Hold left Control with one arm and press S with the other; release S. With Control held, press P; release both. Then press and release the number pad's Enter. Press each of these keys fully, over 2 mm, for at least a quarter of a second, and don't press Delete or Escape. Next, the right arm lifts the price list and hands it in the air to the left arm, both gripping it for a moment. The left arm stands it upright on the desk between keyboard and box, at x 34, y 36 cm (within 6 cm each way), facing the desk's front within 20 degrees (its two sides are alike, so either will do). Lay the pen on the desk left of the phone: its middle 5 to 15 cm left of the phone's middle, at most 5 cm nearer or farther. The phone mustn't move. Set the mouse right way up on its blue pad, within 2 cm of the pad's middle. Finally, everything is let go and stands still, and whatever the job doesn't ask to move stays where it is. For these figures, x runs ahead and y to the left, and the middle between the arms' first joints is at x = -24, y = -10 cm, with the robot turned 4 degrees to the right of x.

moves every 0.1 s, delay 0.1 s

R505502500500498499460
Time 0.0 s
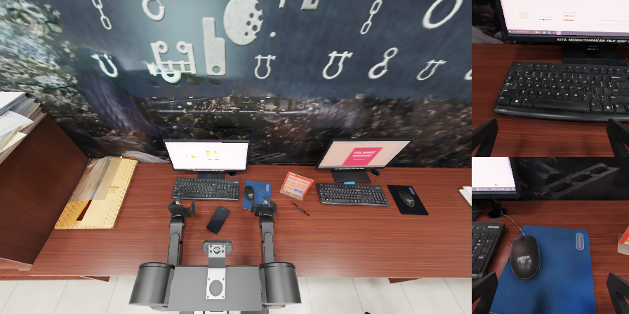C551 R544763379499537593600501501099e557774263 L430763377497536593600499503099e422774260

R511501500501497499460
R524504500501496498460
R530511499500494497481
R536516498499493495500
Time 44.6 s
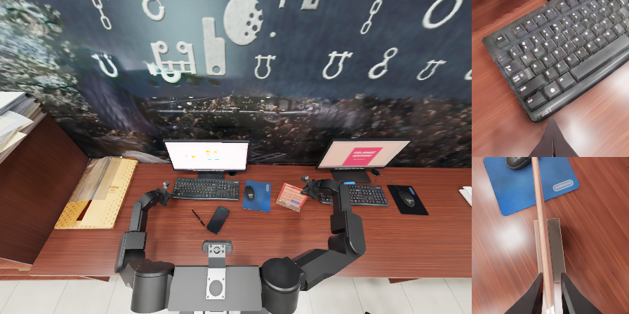C551 R599748385452583527549500587004e621700302 L405777392540575552579500439000e377746291

hold
hold
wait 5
R501495500 L504498499502500501540
R500490500 L508497499503499502540
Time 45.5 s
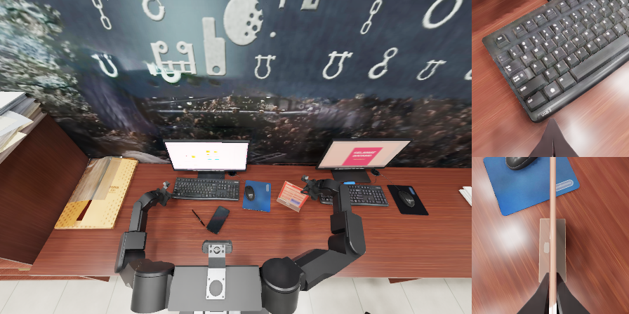C551 R599748385452584527549500587004e621700302 L405777392540575553580500440009e377746290

R497485500500501500497 L516495496505499503540
R494479501501502501497 L523496493506500504530
R486477502502504503497 L532495491508500504517
R479480502501505503497 L534492492509500504507
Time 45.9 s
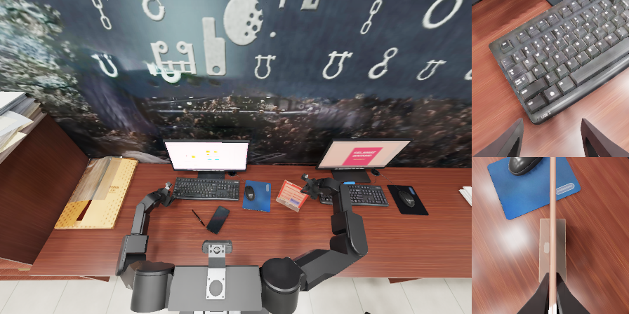C551 R597743386451583529554503584004e622698301 L409775391532573560582511444057e379749287

R469486500500505504497 L534491490510500504500
R464492499500506506497 L532490491510500504500
R461495497500506507497 L533491490509500504500
R462493497500507507497 L532491491509500504500
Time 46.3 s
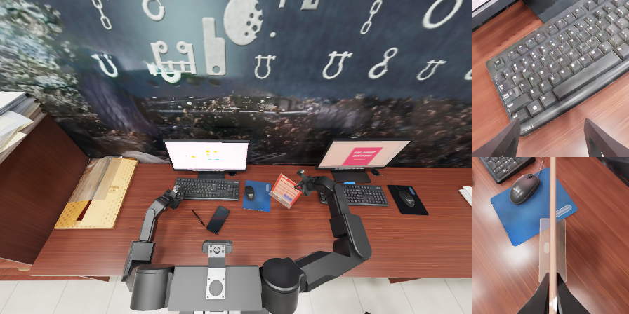C551 R585740387449579534564509576004e623698298 L418772390523568570582525449058e385755283

R461488498501507507497 L535492489509501503500
R461487498501507507497 L535494488509501504500
R460488497500507508497 L535494487509501504500
R460490496500507508497 L535493487508501503500
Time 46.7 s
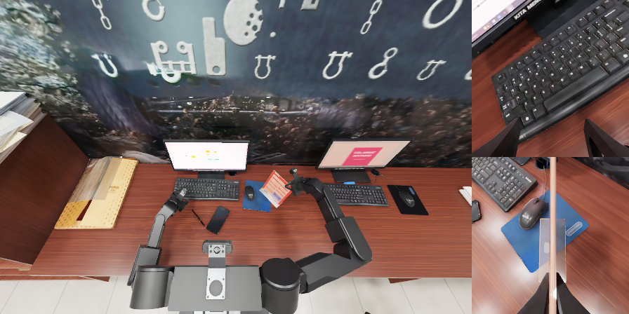C551 R573738388447574541573516567004e624699296 L427770388517561578581537454058e390760280

R459491497500506508497 L534492487508501503500
R456490497499506509497 L533492487509501503500
R454491497499506509497 L533492486509501503500
R455491496500506509497e491521509 L533493486509501503500
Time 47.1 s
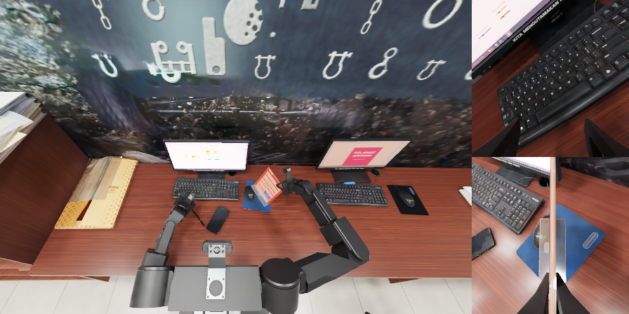C551 R558736389446569548581527553004e622704298 L437766384510550586578550461058e398764276

R456492496499506510497e490523510 L533492486509501502500
R455492496499507511497 L532493486508501502500
R456493495499507510497 L532493485508501502500
R456492494500506510497 L531493486509501502500
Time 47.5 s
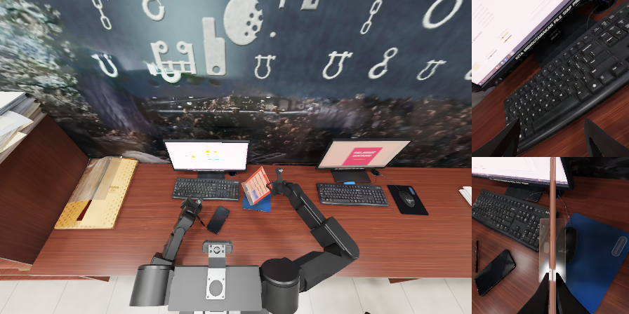C551 R544736388446565553584539538004e618712302 L447763381506539592574560470058e404768273

R455492494499506511497 L531493485509501502500
R456495493498506511497 L530494485508501502500
R456495493498506511497 L531493485509501501500
R457494493498507512497e471533517 L530493485509501502500
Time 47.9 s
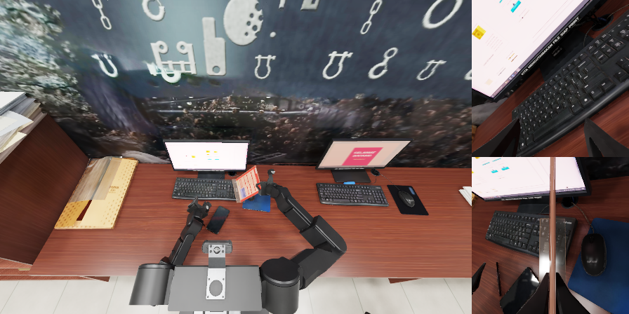C551 R529735388445559559582551525004e610721309 L456759377503525597571568480058e411771270

R457493493498507512497e467536517 L531495484508502502500
R457493493499507512497 L529495485508501502500
R460493494499507512497 L527496486507501501500
R465493495499506511497 L526499487506501501500
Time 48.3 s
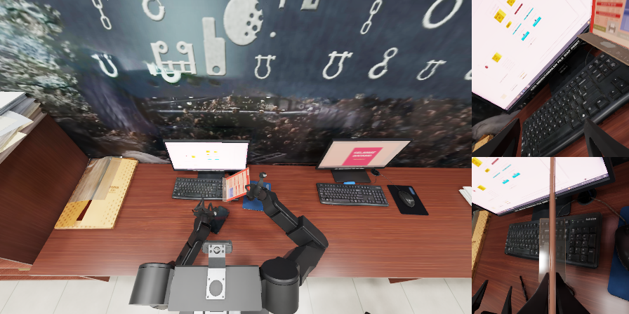C551 R515736386445554564576564511004e598733315 L466755372503511599568573490058e417772267

R473494495499504508497 L519503490504501501500
R479494496500503506497 L517507492502501501500
R483493498500503506497 L514506493502500502500
R484495497500503506497 L515506493501501500500
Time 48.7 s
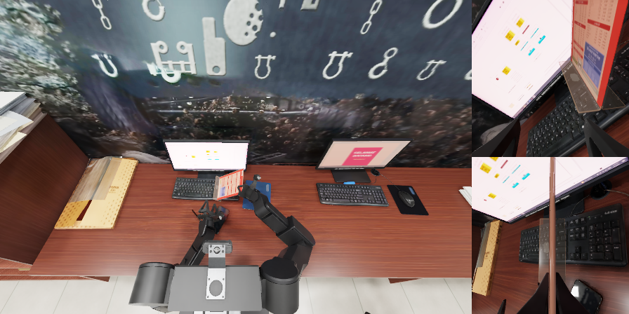C551 R506735385445551566570571504004e589740318 L470753370503503600566575496058e420773265

R486495497500502505497 L512506494501501501500
R489495497500502504497 L510506495
R490494499501502503497 L509506496500501500500
R490494499501501503497 L510505495501501500500
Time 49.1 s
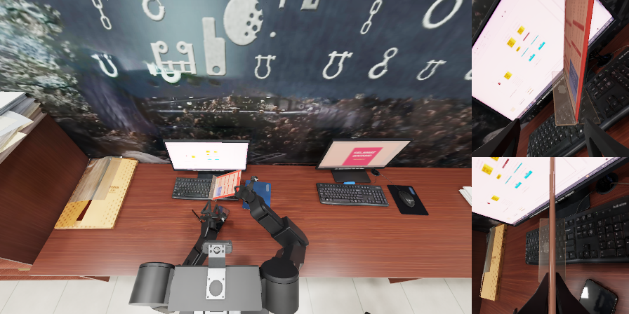C551 R502736384445550567567574500004e583744319 L473752369503499600565576498058e422774265

R490495498500501504497 L510506495
R491496498500502504497 L510507495499500501500
R493495498 L508505496
R496494499 L506507497
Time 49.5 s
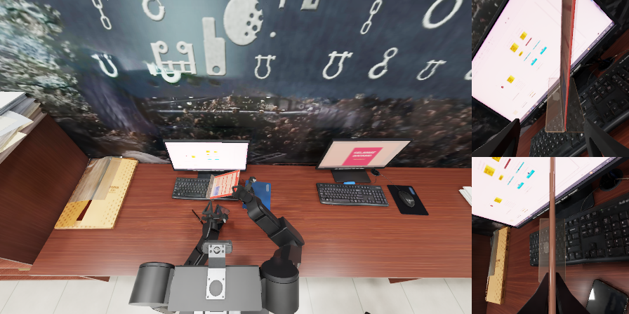C551 R499736384445549568565576498004e580746319 L475752368503497600564577500058e423774264

R499494500 L505507497
R499495500 L504507498
R499495500 L504507497
R499494500 L503505498
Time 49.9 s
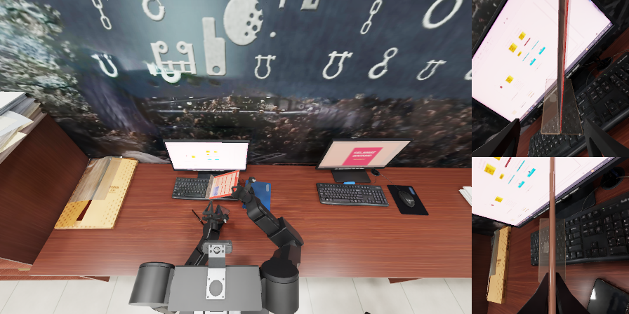C551 R499736384445549568565576498004e579746319 L476753368504498600564577499058e424774264

R499495499 L502502499
R499497499
hold
hold
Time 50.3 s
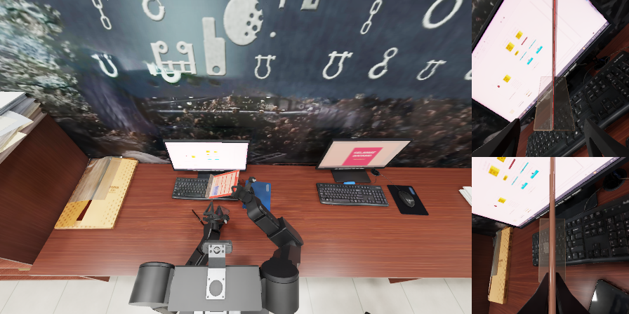C551 R499735384445548568564577499004e579746319 L476753367504499600564577499058e424774264

hold
L501500504
L501500508
L502499515
L501496521
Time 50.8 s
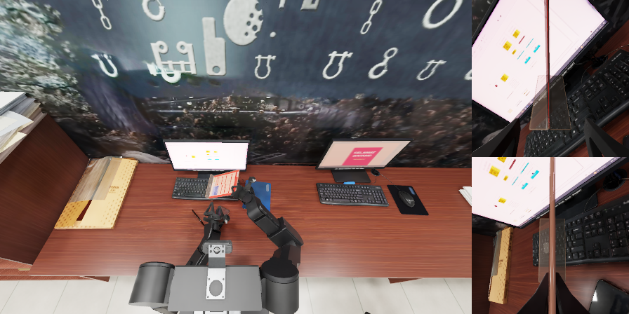C551 R499735384445548568564577499004e579746319 L477755368504500600564577497058e425774265

L501492527
L499493528
L498494526
L498495523
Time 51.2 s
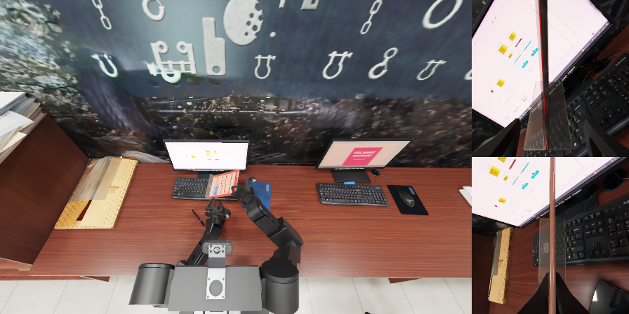C551 R499735384445548568564577499004e579746319 L478755376504500600564577498058e427774271

L497495519
L497494516
L497494515
L497493514
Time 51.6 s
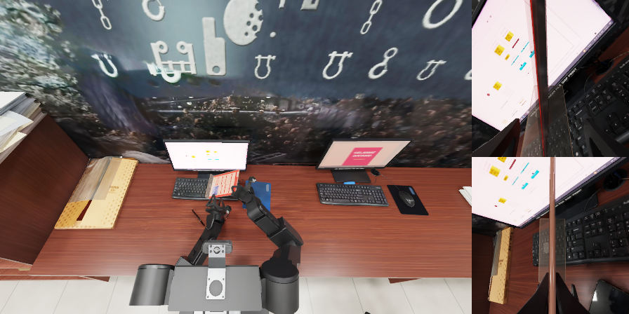C551 R499734384445547568564577499004e579746319 L478755381504500600563577498058e428774276

L497493514e496497516
L497494513e495497516
L498494513
L498495510
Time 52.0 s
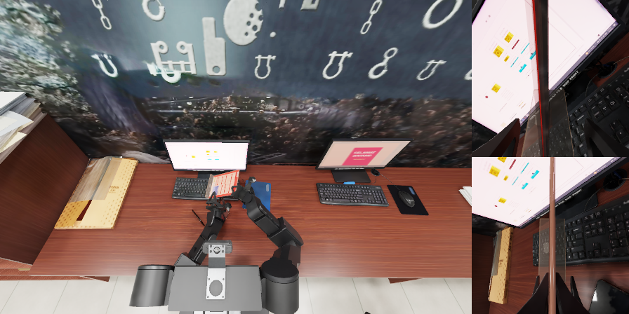C551 R499734384445547568564577499004e579746319 L478754384503500600564576498058e428774279

L497496507
L497494505
L497495505
L497494505
L497495505
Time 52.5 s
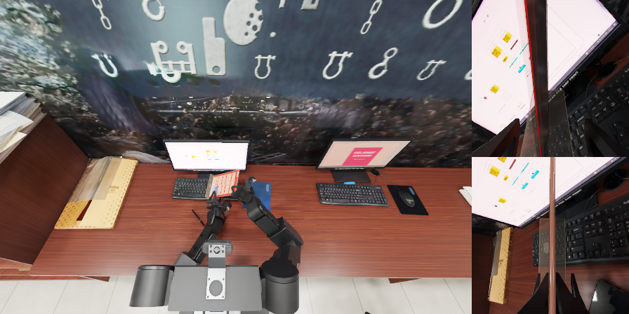C551 R499734384445547568564577499004e579746319 L478754385503500600564576498058e428773280

L497495504
L498498502
L499499501
hold
